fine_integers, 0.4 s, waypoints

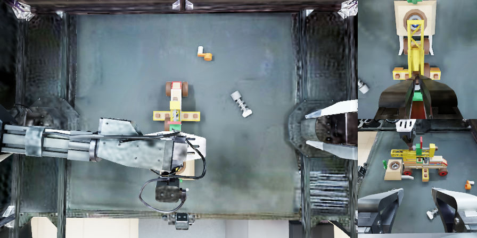R -3 -260 320, 0 80 -59, 100 0 0, 43. L -36 26 184, -1 0 -100, 1 100 0, 0. Camera -1 1 700, 4 2 -100, 1 -100 -2
-302,-26028,32030,-16566,-16620,-8333,4309,-3598,2553,18359,-140,-31364,55,0

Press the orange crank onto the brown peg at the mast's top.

2183,-21085,33408,-18245,-18121,-7601,5398,-3173,4584,24639,2302,-31092,1428,0
